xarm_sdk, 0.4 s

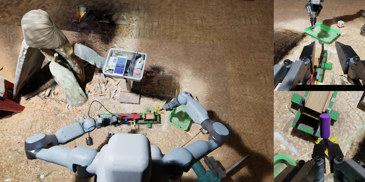R 447 -253 192, -3 42 -91, 88 44 18, 6. L 315 54 332, 25 -93 -27, -97 -26 0, 32. Camera 25 -30 1568, 40 1 -92, 3 -100 0
right.set_servo_cartesian([447.3, -252.7, 191.7, 169.1, -22.4, 120.4])
right.set_gripper_position(51)
left.set_servo_cartesian([314.9, 53.9, 331.7, 179.6, -74.6, -74.7])
left.set_gripper_position(267)

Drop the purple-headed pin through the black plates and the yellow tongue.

right.set_servo_cartesian([428.2, -209.4, 214.5, 169.3, -28.8, 118.9])
right.set_gripper_position(0)
left.set_servo_cartesian([314.8, 53.9, 331.7, 179.7, -74.6, -74.7])
left.set_gripper_position(268)
